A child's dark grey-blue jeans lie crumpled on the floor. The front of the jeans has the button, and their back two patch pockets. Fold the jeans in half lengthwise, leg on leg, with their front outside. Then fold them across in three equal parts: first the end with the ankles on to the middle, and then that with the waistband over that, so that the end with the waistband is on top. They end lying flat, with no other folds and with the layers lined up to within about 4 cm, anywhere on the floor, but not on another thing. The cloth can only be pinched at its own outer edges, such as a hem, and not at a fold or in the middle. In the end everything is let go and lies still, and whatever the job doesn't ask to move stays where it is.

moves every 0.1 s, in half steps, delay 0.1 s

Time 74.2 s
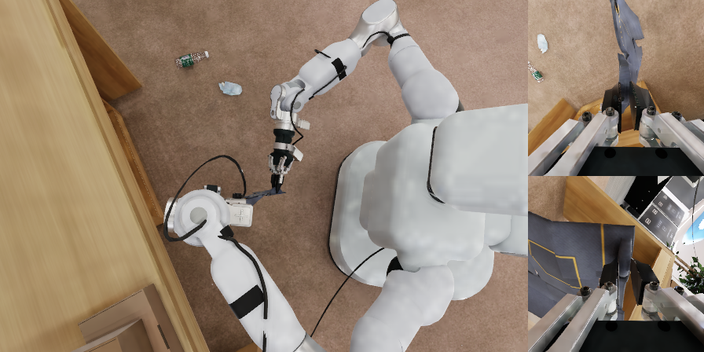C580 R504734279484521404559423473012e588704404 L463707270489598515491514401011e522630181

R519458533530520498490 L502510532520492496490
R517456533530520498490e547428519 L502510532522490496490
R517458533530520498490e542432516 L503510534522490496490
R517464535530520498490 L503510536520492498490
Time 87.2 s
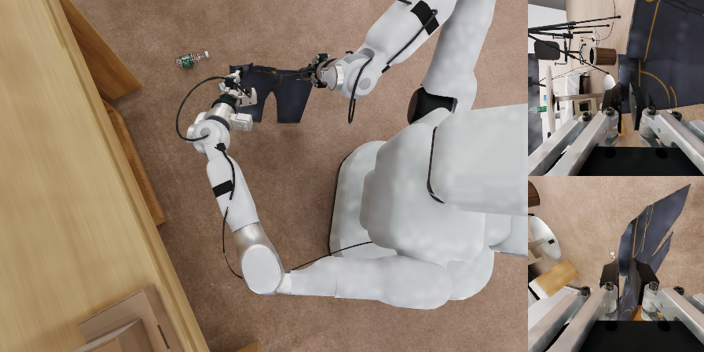C580 R528720374478583552501553415012e605618388 L480722379521546587501588453011e496682224

R506534450e430438436 L500536449
R508534449e426436425 L507534452
R506534450 L512534447
R507534454 L504534450
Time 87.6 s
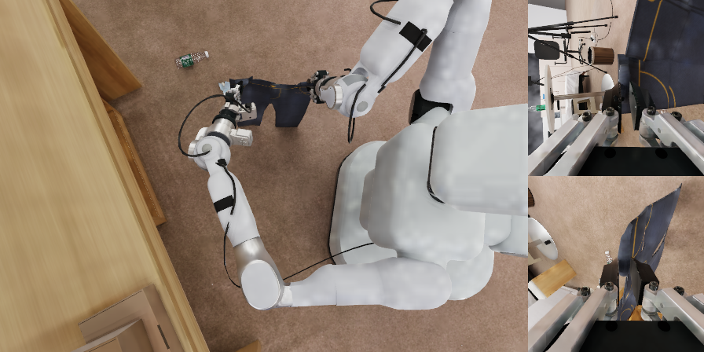C580 R528727364477583552500553415012e593610379 L480728369520545587501588453011e496684216

R507530462487496494490 L505532462488500500490e503506475
R505532462471498496490e533530544 L510530467478500500490e500488490
R501530465463502499490e556548566 L506524468475500499490
R502528469463502499490 L502526467473500499490
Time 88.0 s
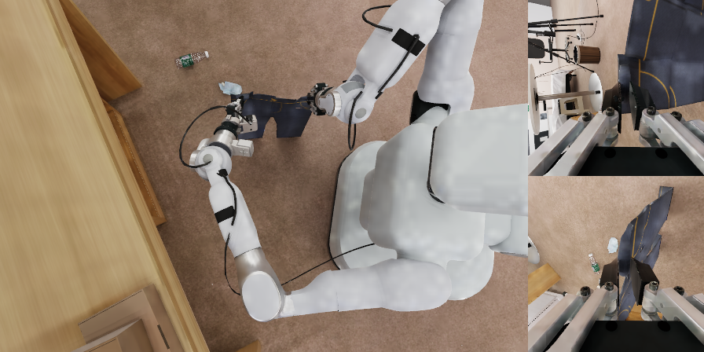C580 R529733355479589540503541409012e590612380 L480736360520555581501583444011e497684211

R502530467461502500490 L502528467471500500490
R502530467461504500490 L504528469471500500490
R501528465459504500490 L500528467471500500490
R501526465459502500490 L499528465471500500490e499486515
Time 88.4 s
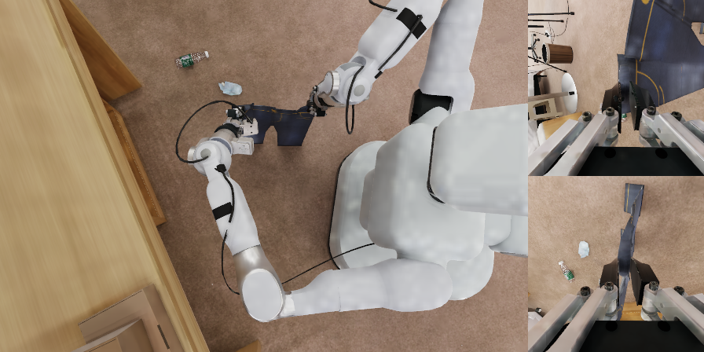C580 R530739349480597515502516401012e601625394 L481743353520570568502569428011e496678212

R499530455465502499490e532566537 L498530458478500500490e500502498
R500536447471502500490e502538520 L501532453485500499490
R504538448475502499490 L501538445487500498490
R509540443475502497490 L505538442488500500490
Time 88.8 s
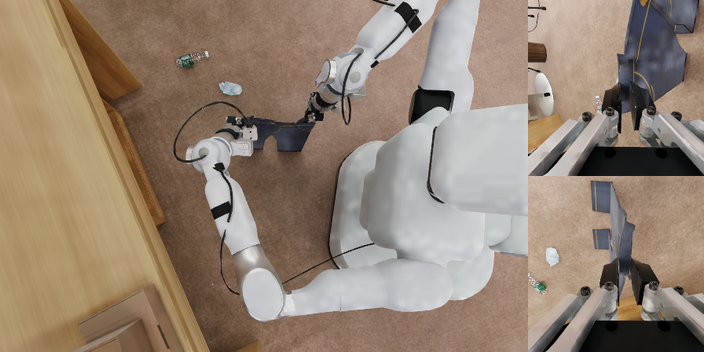C580 R529746338479597490502490400012e606640402 L480750342520580556502557418011e496677211

R507540442475500497490 L507538442488500500490
R507538442475500499490 L505538442487500498490
R506540440473500499490e482528512 L504540440485500499490
R508542435471500498490e477526509 L504544436482500500490e504514479
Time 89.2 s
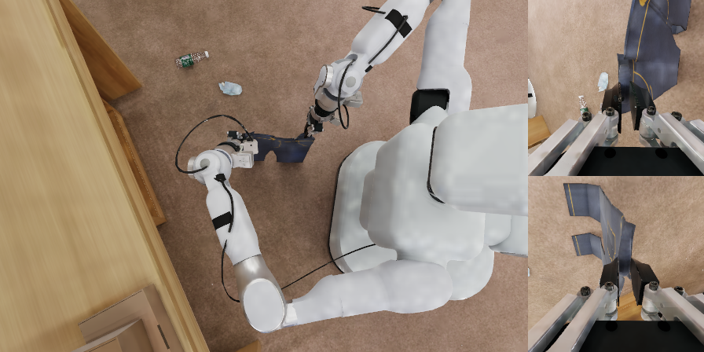C580 R529753328479594475502474403012e603646405 L481757332520584550502551414011e497677207

R510536457479500496490 L505534452485502499490e503516485
R508536456477500496490 L506532456487500498490
R503540444473500497490 L501538445482500500490
R507540452477502496490 L502538447482500500490
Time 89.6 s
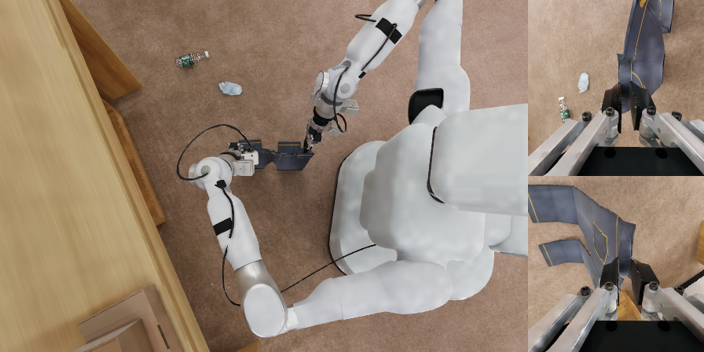C580 R529761315480587455502455411012e598652407 L481767318521590538502538408011e498679204

R509542453477500496490 L502536451484500499490
R508544445473500497490 L503540442484500499490
R509542453477500496490 L502536447484500499490e504514487
R511544453487500496490 L502538447484500499490e502516491
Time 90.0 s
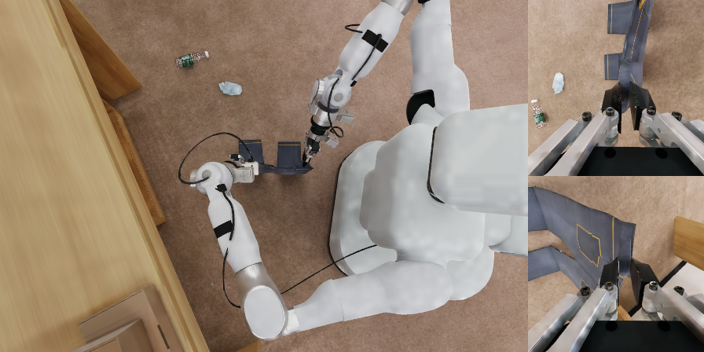C580 R529767306480579442501441419012e590656407 L481773309521594528502528404011e498679202

R508548447493500497490 L504542446484500499490
R515548440493496497490 L502546438482500500490
R513548440495496497490e414542478 L504548440482500500490
R511550441e415548474 L502548438480500500490
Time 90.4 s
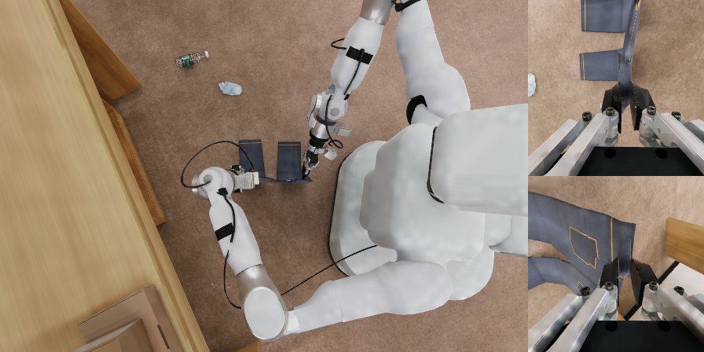C580 R530777295480576438501437423012e572661403 L482783296521597515502515401011e498681201

R510550439 L502548438479500498490
R510532459 L500532461487500498490
R511532461 L500532461488500500490
R502540451 L502540449484500499490
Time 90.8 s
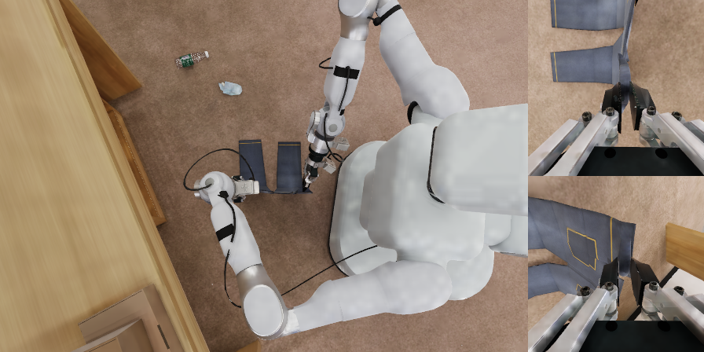C580 R530784287481575437501436423012e559669398 L482790287521598506503505400011e498682202

R508548439 L504550440479500498490e498496511
R508530460 L502532461488500500490e496486511
R509530462e471546475 L501528463488500500490
R502540451e463558467 L500536449484500499490
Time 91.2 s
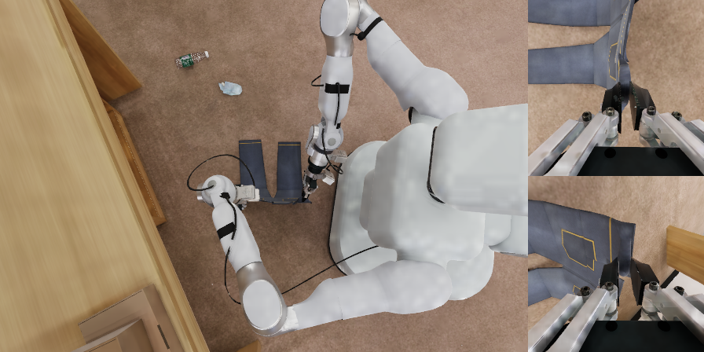C580 R531791278481576437501436423012e548677391 L482797277521598495502495400011e498682203

R506548440 L504548438479500498490
R506530460 L502532459488500500490
R506530460 L501530463494500501490
R502540451 L501540453e502498491
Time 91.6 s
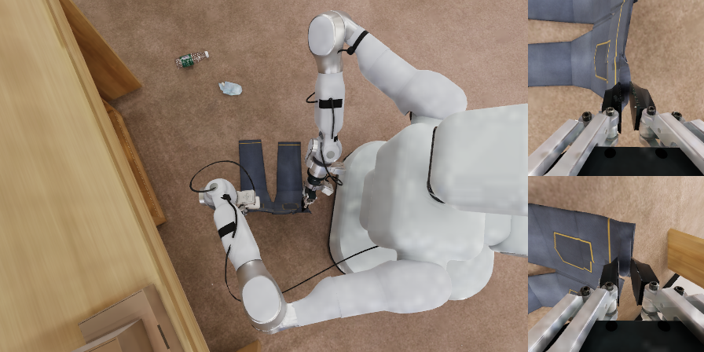C580 R531799269481576437501436423012e541687384 L482805268521597486502485401011e498684204

R506548440 L506550438495498497490e504502487
R506532460 L501530455
R504532460 L498530460
R501540453 L500540451
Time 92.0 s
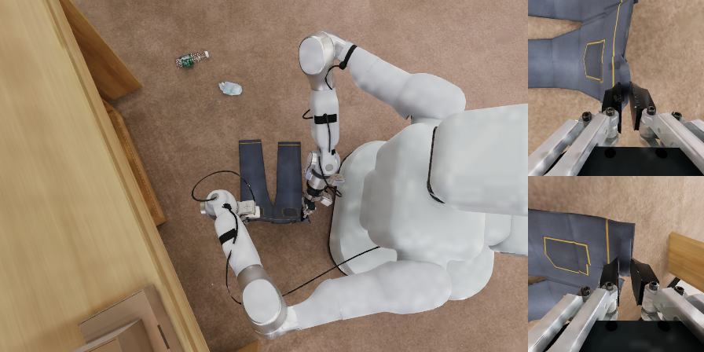C580 R531807260481576437501436423012e536696376 L482812259522596484503483401011e499685202

R505548442 L506550436
R504530460e498546472 L504532458
R504530460e503546473 L502530461
R502540451 L501540453
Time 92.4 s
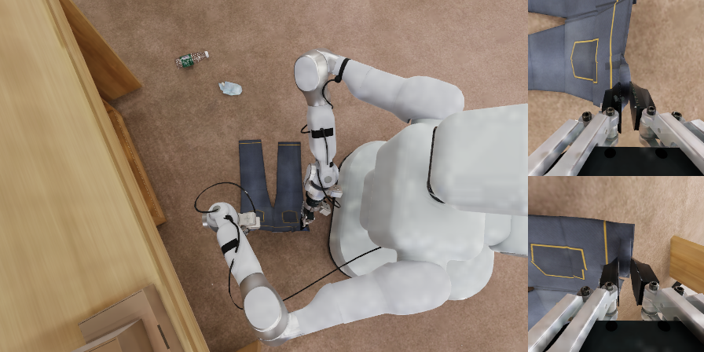C580 R531814251481576437501436423012e534706368 L483820250522596484503483401011e500688197

R504548440 L504550436
R504530460 L504532456
R503530463494502499490e519548482 L500530461504500509490
R502536457490502500490e527558484 L500536457509502516490
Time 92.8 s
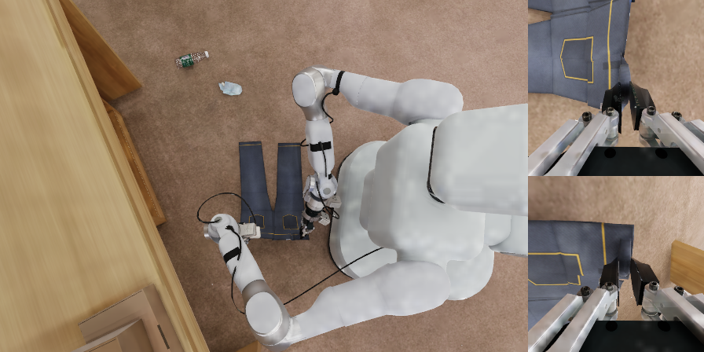C580 R531821242481575437502436424012e534714360 L482827241520597485503484401011e502691193

R508540456489500498490 L513538451507502513490
R504524471493500497490 L513522473505502505490
R500518480496500499490 L511516482505502505490
R502516477494500499490e526534497 L504518479506500509490
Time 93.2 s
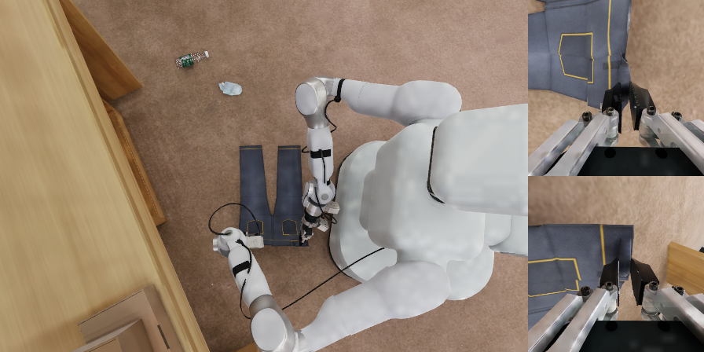C580 R532828235481571432501431427012e537723357 L481833235511599490503489401011e506692184

R504518477494500499490e530538498 L509520476505500507490
R503516483494502499490 L509516482505502507490
R500512488 L505510485503502505490
R502510487496500499490 L507510486503500504490
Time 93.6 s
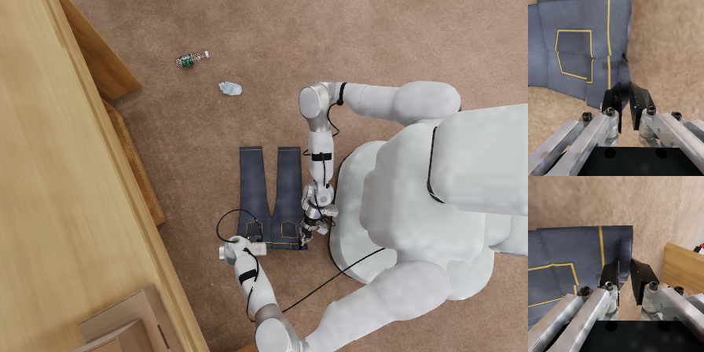C580 R532831232481569430501429430012e541728356 L481837231505600494503494400011e509692179

R501508485e520522498 L506510487503500504490
R502512487496500499490e523524502 L507512484503500504490
R502510489 L506510487503500505490
R501508496 L506506491
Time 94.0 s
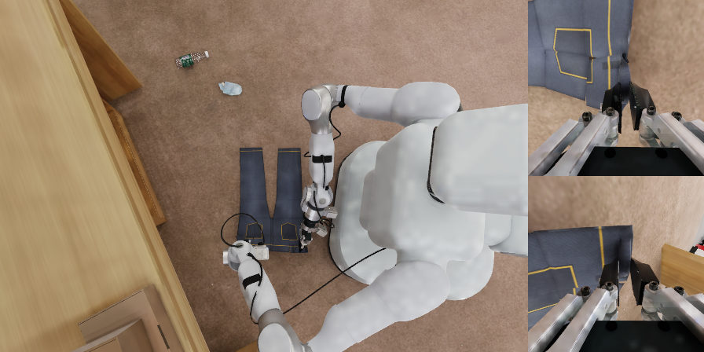C580 R532833229481567428501427432012e544732355 L481839229500600497504497400011e511692176

R501500496 L507504495
R501498496 L504502499
L504500497
hold
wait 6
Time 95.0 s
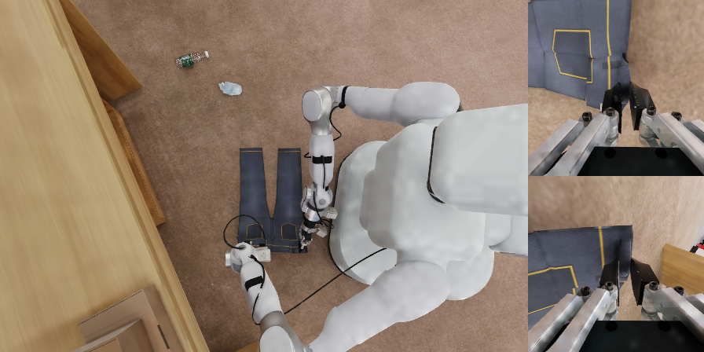C580 R532833228481566428501426432012e544732355 L482839228501600497503497400011e511693175

R500500500500500500521
R500500500500500500521
R500500500500500500517
R500500500500500500506
hold
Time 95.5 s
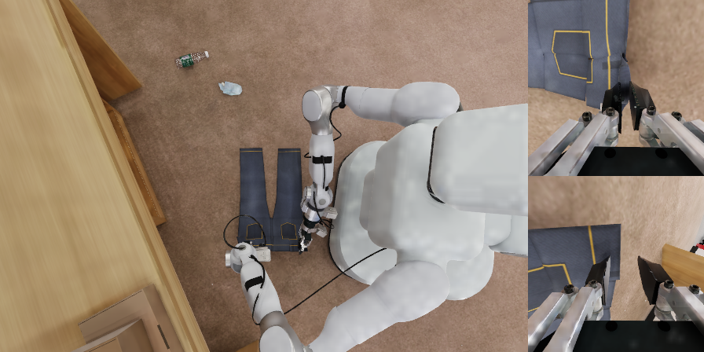C580 R532833228481566428501426432031e544732355 L482839228501600497503497400011e511693175

hold
hold
R503476514 L500520490508500498490
R507452525 L500538480514500499490
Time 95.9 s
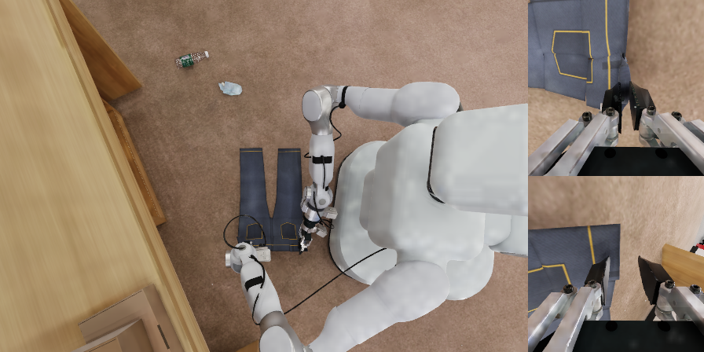C580 R532832229482566427501426432031e544732356 L482840229501600498503498400011e512693174

R491452547501508496500 L501548463516498499490
R479464559504516491500e518476560 L500548469518500498490
R480482543505512495500e518488539 L498530478508498500490
R477492539505514493500 L497510486500498500522
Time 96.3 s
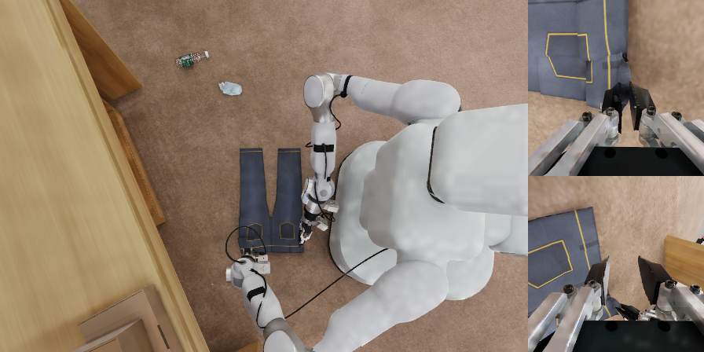C580 R530825237480568430494428431031e546727365 L482848225501599510503510401011e515697171

R470502553506520489500 L500502500500500500522
R463504558508522490500 L500502500500500500518
R459502559508522490500 L500486500500504500509
R461498559508522488500 L498472500500506500505
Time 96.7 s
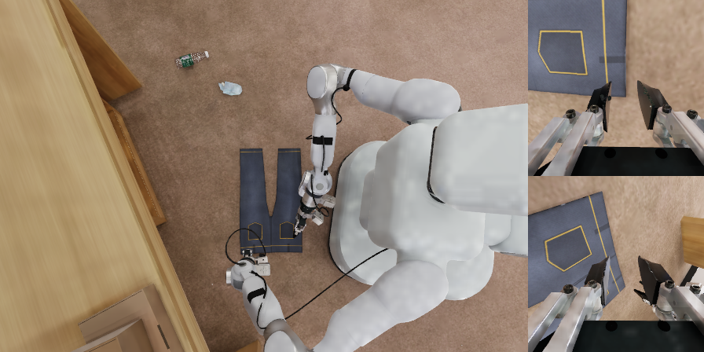C580 R524826248476574437478433430031e548725371 L482848223501600510502510400032e515696171

R461500559508520490500 L496468503500506502500
R460500557508520490500 L497482505501516504500
R459500563508522488500e522492528 L501494506499524504500
R461498559506522489500e522494526 L501496506499524504500
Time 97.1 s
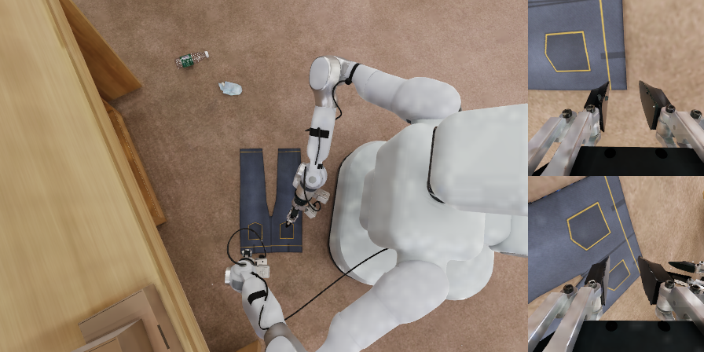C580 R518826259474579444464439430031e550722375 L480844223499600509494509401035e515694169

R463500558508522488500 L500496512501526504500
R463500560508522488500 L498496511499526506500
R460496557508520490500 L498496511499522506500
R459500561508522490500 L501496514501524504500
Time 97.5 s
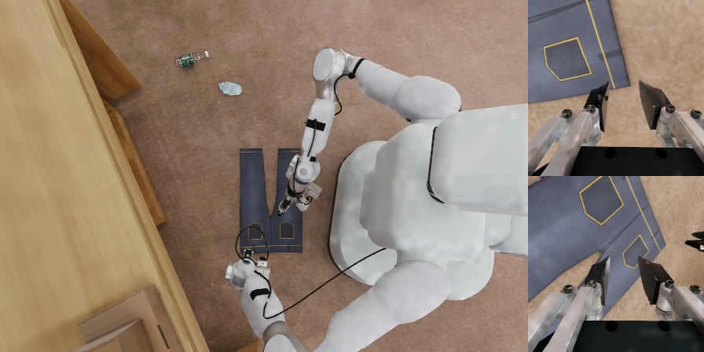C580 R511827270474584453448446433031e553720380 L480843224497600508475507403035e514692171

R456500564508524488500 L498498513501528504500
R458500563508522490500 L498498511499524504500
R455498562508522490500e511496512 L498498511499524506500
R458500565510522488500e510498510 L501496514501526506500e483482520
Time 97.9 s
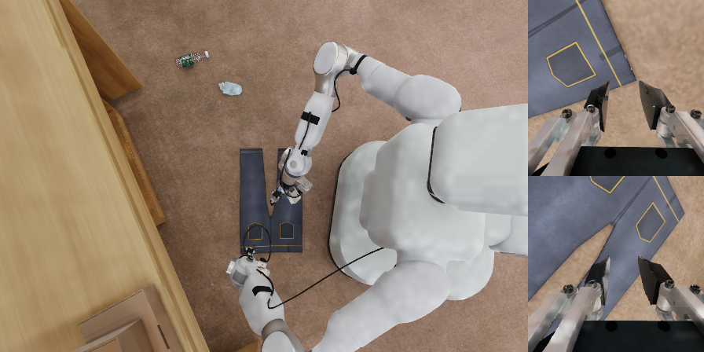C580 R503827284475589463433456440031e554718382 L479843226494599509455505411035e512691173

R459500561508522490500 L500496512501524504500e482482520
R461500561508522490500 L498498509499524504500
R460500565510524488500 L498498509499526506500
R457498562508522490500 L498498513499524506500
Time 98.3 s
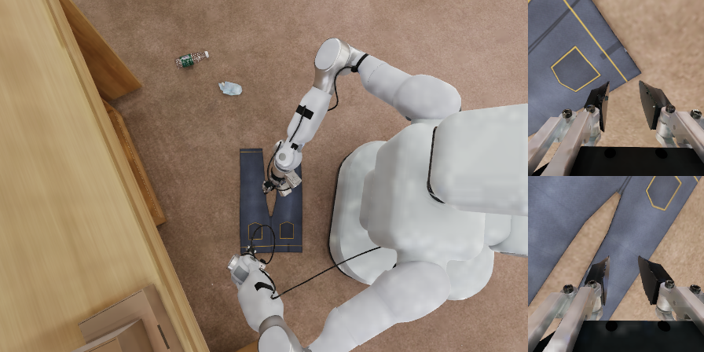C580 R497827296478593472420466450031e554717383 L478842227491599510440502420035e510688176

R457500562508520490500 L498496513499524504500
R458504565510522488500 L499496515499526504500
R459502559508522490500 L498498511499524506500
R458504557502522491500 L500498512501524504500
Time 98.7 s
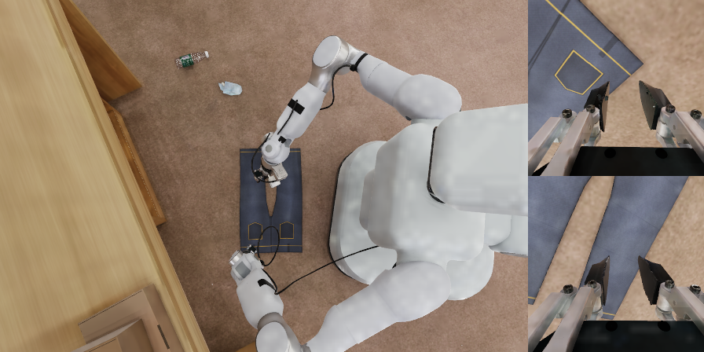C580 R490828306482596479412474459032e553715383 L477842229489599510428499431035e509687177

R459508563500522492500 L500498510501524504500
R457510570500522492500 L494496511499524506500
R459514569496522493500e511512502 L498498511499524504500e489488518
R459516569495524493500e512516500 L500498512499524504500
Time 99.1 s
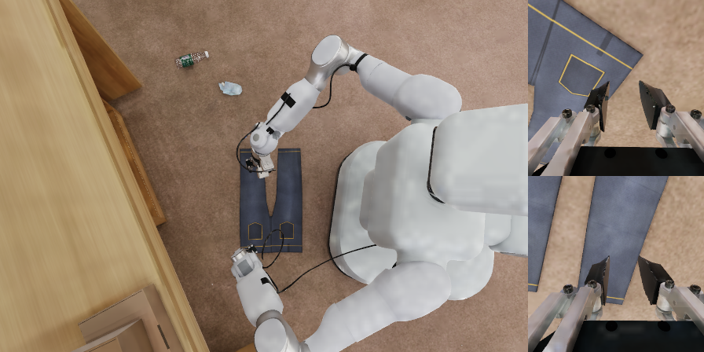C580 R482829318485597481406480472032e553715383 L476841230487598512417496444035e507685180

R465520568494526491500 L498498509499524506500
R477514547497516495500 L502498508500516502500
R477510539497512496500 L502498508500512502500
R480512534497512495500 L497498507499514504500
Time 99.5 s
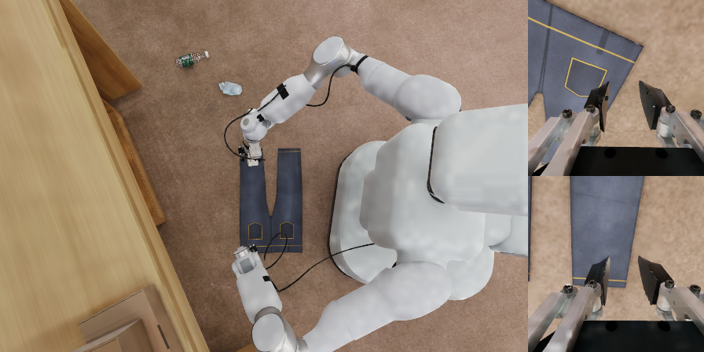C580 R476832329486597480402483486032e554717382 L475841232486598514410493457035e506684182

R478512541497514496500 L501498506498514502500
R482510532497512496500 L502498508500512502500
R487508527499510496500 L499498506500510502500
R490506520500508498500 L503500504500508500500
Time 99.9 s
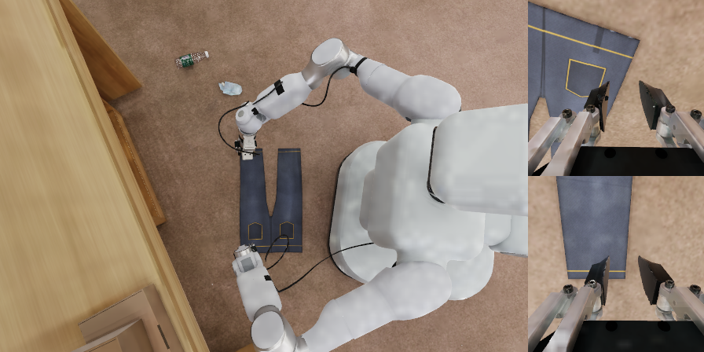C580 R473834335487597479401486494032e553718381 L474841233484598515407490465035e505683183

R491504516498506498500 L501500506500506500500
R494504511
R497502507 L498498509499518504500
L494496511500532508500
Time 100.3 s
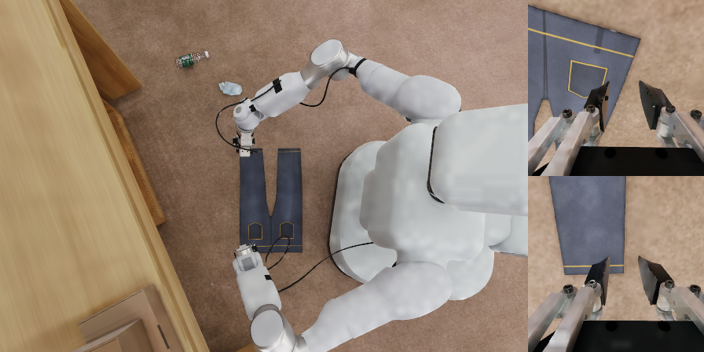C580 R471835338487597478401486498032e553719381 L474841233484598515405489471035e504682184

L495496515500536508500
L498496513498538509500
L500498508499522504500
L503500504
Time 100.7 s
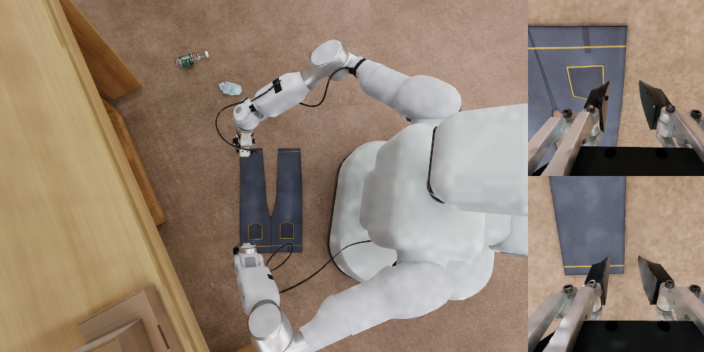C580 R471835338487597478401487498032e552719380 L473840236482597519402483496035e503681188

hold
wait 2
R494526501 L495530497500500490500
R488552500 L489558494500498482500
R490558502 L476558491499496486500
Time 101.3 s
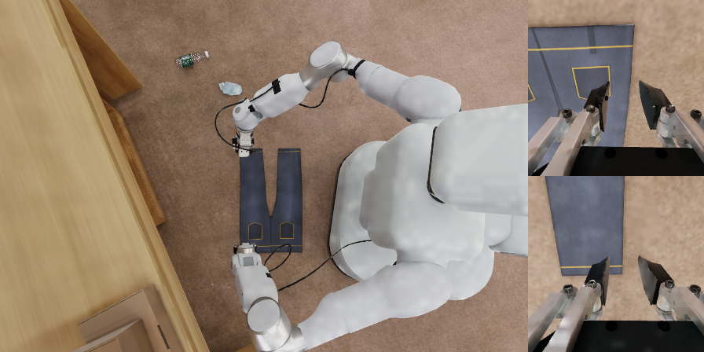C580 R470838338487597478401486498032e552720379 L474844236488597519401489496035e502683191

R495554503 L474546491498498492500
R497546505502502500500 L481540496499498494500
R500538502 L487536498501498496500
R502524502 L489522498
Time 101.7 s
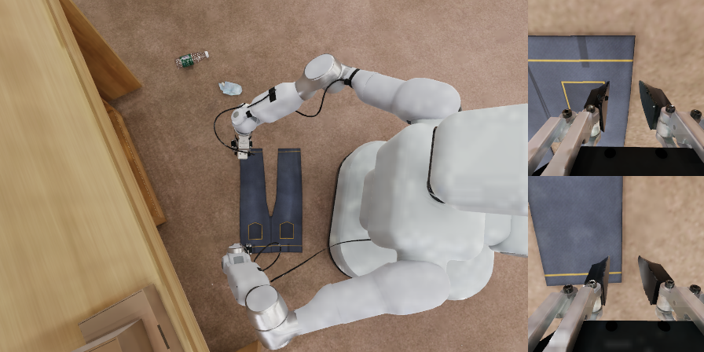C580 R468848338487597478401486499032e549725371 L472855235496598519400497495035e501693197

R500520502 L493516497
R500522502 L496516503
R502522500 L500518502
R504520499 L498516500
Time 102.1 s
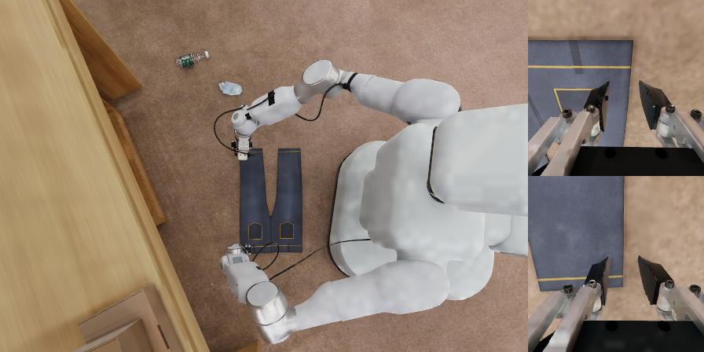C580 R468852338487597478401486499032e548726368 L471858235496598519400497495035e502697198

R502516502 L498514500
R502516502 L499512504
R502514502502500500468 L498508502500500500465
R502512500502500500468 L498504502500500500465
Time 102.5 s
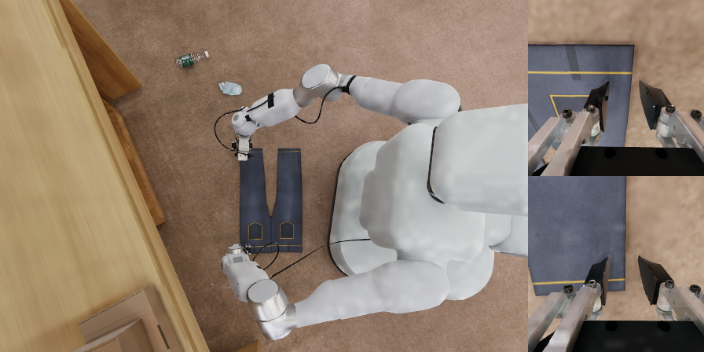C580 R468854338487597478401487499026e547728366 L471860235496598519400497495029e502699199

R502508500500500500479 L498500502500500500477
R502504502500498500490 L500500502500500500490
R502502502502498500490 L500500502500500500490
R500502502502500500490 L500500502500500500490
